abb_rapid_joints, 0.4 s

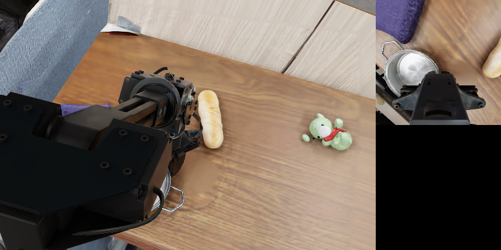R joints 7 9 30 5 51 -50, 273 51 28, -8 8 -99, 79 -60 -11, 10. Camera -2 -106 589, 52 23 -82, 40 -91 0
MoveAbsJ [7.2,8.8,30.5,5.3,50.7,-49.6], vmax, fine, tool0;
g_MoveTo 9.6;

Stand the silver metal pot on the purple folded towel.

MoveAbsJ [12.6,4.6,23.5,5.6,62.0,-33.5], vmax, fine, tool0;
g_MoveTo 0.0;
